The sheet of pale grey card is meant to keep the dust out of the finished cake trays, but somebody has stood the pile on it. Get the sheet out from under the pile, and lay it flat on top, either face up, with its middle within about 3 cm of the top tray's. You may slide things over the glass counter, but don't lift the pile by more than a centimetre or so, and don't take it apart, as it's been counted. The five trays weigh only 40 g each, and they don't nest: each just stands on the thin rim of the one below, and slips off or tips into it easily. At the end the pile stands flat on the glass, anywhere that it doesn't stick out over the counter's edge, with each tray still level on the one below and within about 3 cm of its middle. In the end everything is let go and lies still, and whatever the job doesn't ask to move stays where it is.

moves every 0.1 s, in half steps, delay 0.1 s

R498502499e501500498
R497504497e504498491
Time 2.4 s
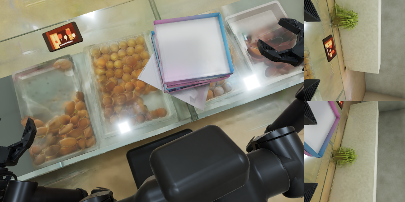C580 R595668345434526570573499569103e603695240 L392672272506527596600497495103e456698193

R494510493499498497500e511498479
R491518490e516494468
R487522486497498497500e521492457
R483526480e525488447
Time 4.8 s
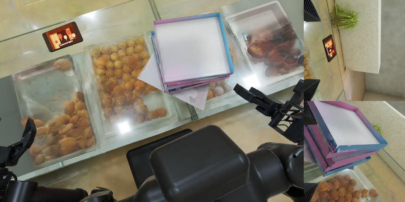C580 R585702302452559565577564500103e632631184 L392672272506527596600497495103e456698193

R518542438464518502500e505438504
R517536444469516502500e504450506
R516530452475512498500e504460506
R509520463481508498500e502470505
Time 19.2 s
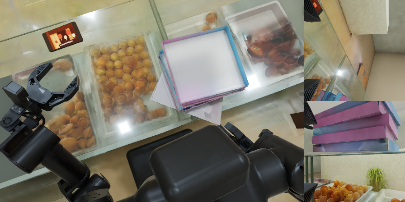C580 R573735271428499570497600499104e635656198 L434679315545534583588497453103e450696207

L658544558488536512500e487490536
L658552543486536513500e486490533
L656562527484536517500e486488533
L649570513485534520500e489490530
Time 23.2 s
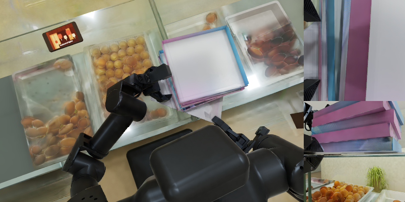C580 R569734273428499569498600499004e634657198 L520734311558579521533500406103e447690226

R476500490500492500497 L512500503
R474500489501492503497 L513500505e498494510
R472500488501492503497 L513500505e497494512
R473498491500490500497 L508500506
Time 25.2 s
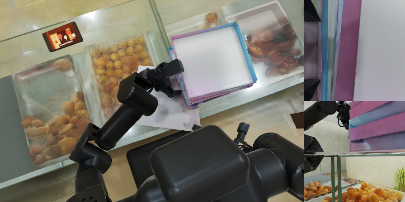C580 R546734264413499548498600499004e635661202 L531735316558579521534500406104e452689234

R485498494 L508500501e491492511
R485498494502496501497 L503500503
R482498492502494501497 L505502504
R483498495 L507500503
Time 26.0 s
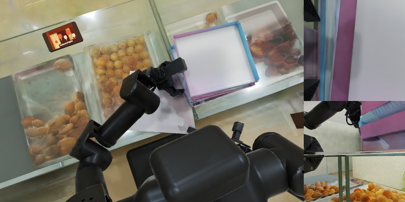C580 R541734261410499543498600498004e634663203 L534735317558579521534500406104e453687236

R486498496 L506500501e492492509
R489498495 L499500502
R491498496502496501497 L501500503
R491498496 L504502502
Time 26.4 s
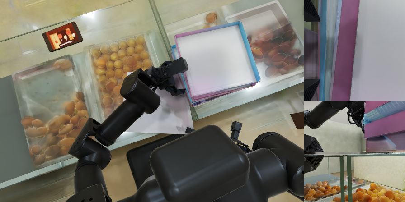C580 R539734260409499541498600498004e634663204 L535735317558579521533500406104e452686238

R490498498 L506500502
R490500498500496500497 L506500501
R490498498 L504500500
R490498498 L504500500e490492509
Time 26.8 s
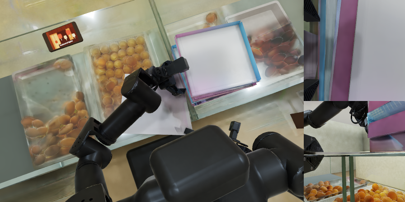C580 R537734260408499540498600499004e634664204 L536736318558579521534500406104e453686238

R489498495500496500497 L506500502e489490511
R488498497 L498500506
R490498498 L501500503
R491500496499498502497 L504502500
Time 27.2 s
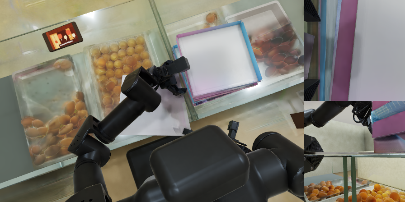C580 R536734259408499538498600499004e634664205 L536736318558579521534500406104e452685240

R494500498
hold
hold
hold
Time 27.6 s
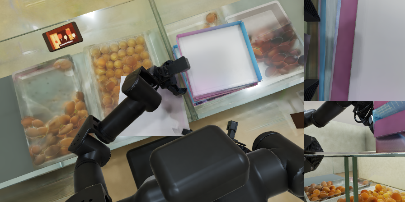C580 R535734259407499537498600498004e634665205 L537736318557579521534500406104e452685240

L489490495
L478480491
L443460485501498498500
L418442478503496497500
L402438480504492495500
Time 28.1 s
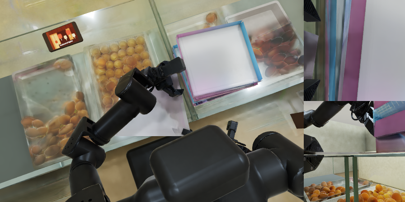C580 R535734259407498537498600498004e634665205 L530730315558578521534500406104e446684237

L403442478503490493500
L400444479506488492500
L401444477506488492500
L402444476504488491500
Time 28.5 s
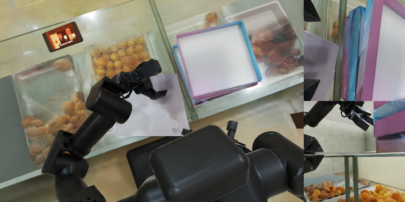C580 R535734259407498537498600498004e634665205 L511716311561574528540501408104e433682226

L404444476506488492500
L402444476505488493500
L402446476503488493500
L403444478506488492500
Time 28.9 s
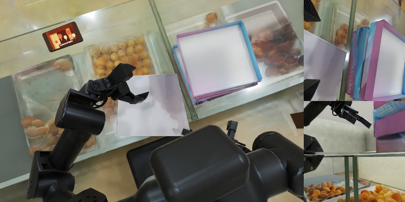C580 R535734259407498537498600498004e634665205 L492704307564569535547502412104e423680212

L404446476506488492500
L402446476503486493500
L402446476503486493500
L404444476505488493500
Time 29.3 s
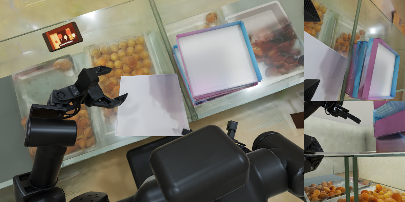C580 R535734259407498537498600498004e634665205 L473691302565563543555501416104e418676199

L404444476505488493500
L403444478506488492500
L403444478504488491500
L403444478503486493500
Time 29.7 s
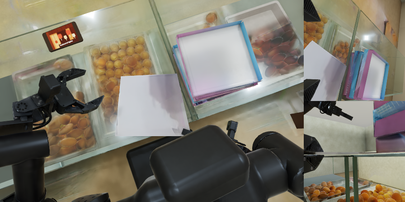C580 R535734259407498537498600498004e634665205 L454679298565556551561501421104e417674191

L404442481505486493500
L442466488504492495500
L480490496
hold
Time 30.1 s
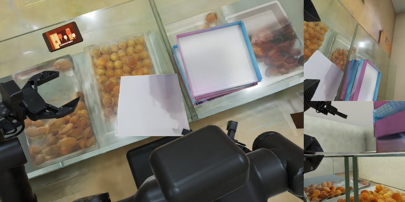C580 R535734259407498537498600498004e634665205 L439670295563552557567500425104e416672187

hold
hold
R489490495
R479478493
R483438493501500498497
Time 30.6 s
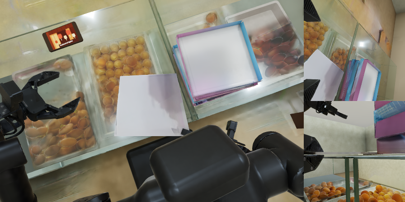C580 R533733259407498537497600498004e635663205 L439670295564552557567500425104e416672187

R494404493
R501388494503498499497
R501388492
R502388494501500498497
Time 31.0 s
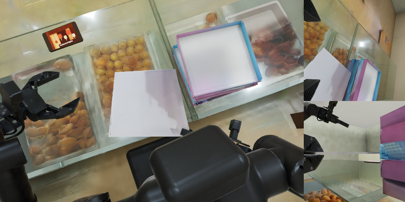C580 R531713258407498537498600500004e640651203 L439670295564552557566500425104e416672187

R502390494
R502390494500500496497
R503390493
R501436492
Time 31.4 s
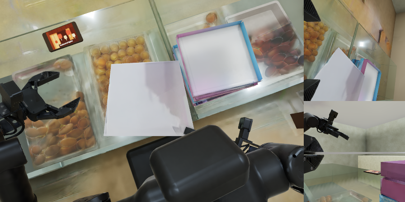C580 R531690258407499538500600502004e646634203 L439670295564552557566500425104e416672187

R501484494
hold
hold
hold
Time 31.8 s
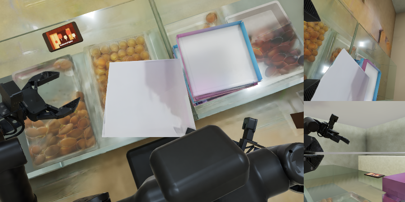C580 R532685258407500537500600501004e646627202 L439670295564552557566500425104e416672187

R508502512500506500497e497498492
R530508543500522500497e481500464
R559516577501544498497e459500428
R589522597501560498497e436502405
R613522596500570500497e418506398
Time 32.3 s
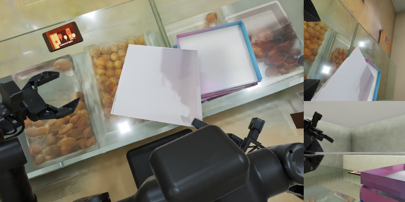C580 R540687269418500557501600501004e641627194 L439670295564552557566500425104e416672187

R626522582500572500497e404508403
R623520559499566502497e404510418
R602516537501552503497e419510440
R564510518502532501497e448508465
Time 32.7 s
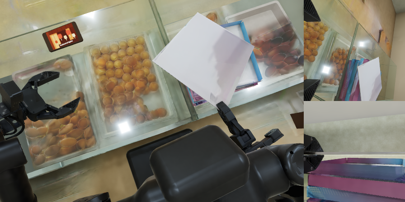C580 R565691284453500588501600500004e624628177 L439670295564552557566500425104e416672187

R525504506500514500497e478504486
R506500502
hold
hold
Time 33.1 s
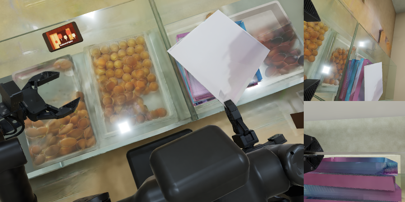C580 R570692285462500593501600500004e619629173 L439670295564552557566500425104e416672187

hold
R501506503
R500514504
R500516504e535518526
R500514504e545516532
R493512501
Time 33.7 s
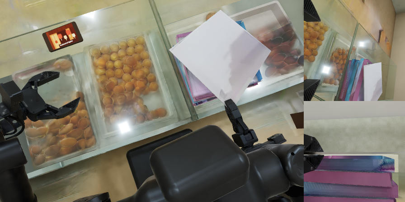C580 R571694286463500593501600500004e622631175 L439670295564552557566500425104e416672187

R497508501
R497504501502498501540
R498500499502498501540e515504511
R498500499500500500534e513500510
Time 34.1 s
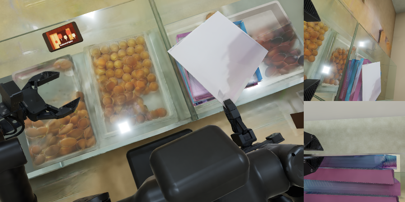C580 R571696286462500593500600500021e625633177 L439670295564552557566500425104e416672187

R498502499500500500515
R498500499500500500505
hold
hold
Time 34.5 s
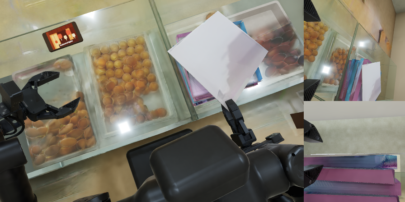C580 R571696286462500593500600500045e626633178 L439670295564552557566500425104e416672187

hold
hold
R505492487500498500540
R512482472500498500540
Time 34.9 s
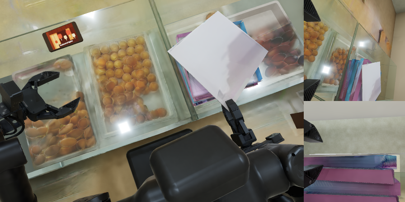C580 R571695285462499593500600501055e626630179 L439670295564552557566500425104e416672187

R521472450498500499540
R527462436498500499530
R532458425496500498519e512396518
R534456421496500498509e512392529
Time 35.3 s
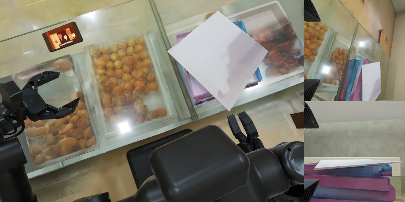C580 R575688276462498592500600502097e627619179 L439670295564552557566500425104e416672187

R517478451
R507500483
hold
hold
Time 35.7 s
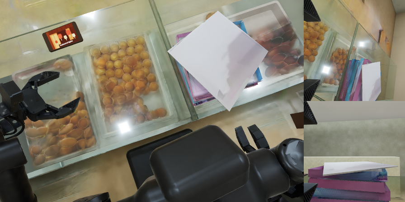C580 R578683268462499592500600501104e628607182 L439670295564552557566500425104e416672187

hold
hold
hold
hold
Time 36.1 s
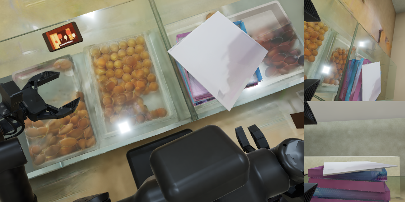C580 R578684268462500592500600500104e628607182 L439670295564552557566500425104e416672187

hold
hold
hold
hold
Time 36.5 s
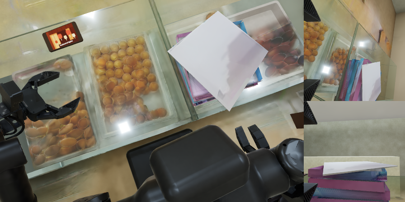C580 R578684268462500592500600500104e628607182 L439670295564552557566500425104e416672187

hold
hold
hold
hold
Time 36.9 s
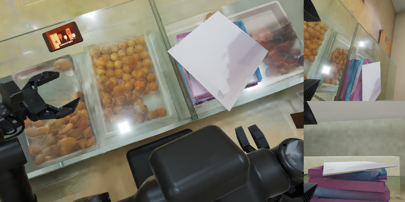C580 R578683268462500592500600501104e628607182 L439670295564552557566500425104e416672187

done
